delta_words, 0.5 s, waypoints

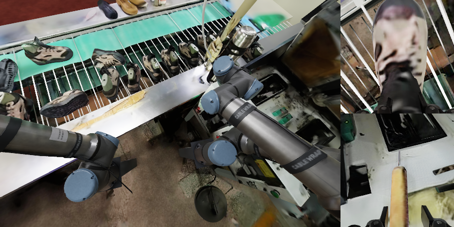R 425 569 355, 60 79 12, 19 0 -98, 47. L -885 655 213, 1 98 20, -100 1 -2, 35. Camera 757, 9 94 32, 99 -10 0

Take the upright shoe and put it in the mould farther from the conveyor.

R left 82 up 105 near 10 ccw 17 open 23 L right 56 up 146 away 8 cw 7 tipleft 1 close 35
